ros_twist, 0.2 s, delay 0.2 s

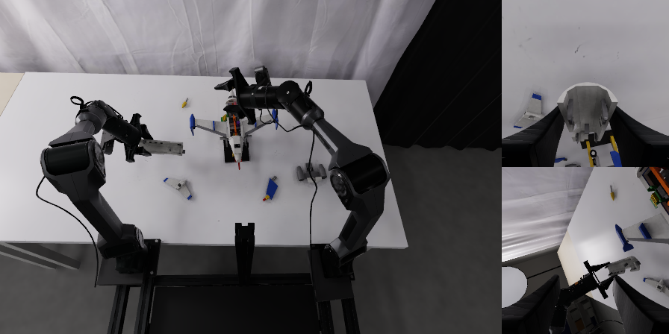R 388 42 301, 40 80 -46, -37 -32 -87, 61. L 344 313 102, 16 -32 -93, 99 2 16, 51. Camera -191 -29 918, 49 -1 -87, 2 -100 2

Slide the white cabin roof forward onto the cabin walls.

right_twist: {linear: {x: 0.001, y: 0.035, z: 0.027}, angular: {x: 0.28, y: 0.10, z: 0.08}}
right_gripper: {position: 0.065}
left_twist: {linear: {x: 0.025, y: 0.073, z: 0.028}, angular: {x: 0.54, y: -0.28, z: -0.36}}
left_gripper: {position: 0.010}
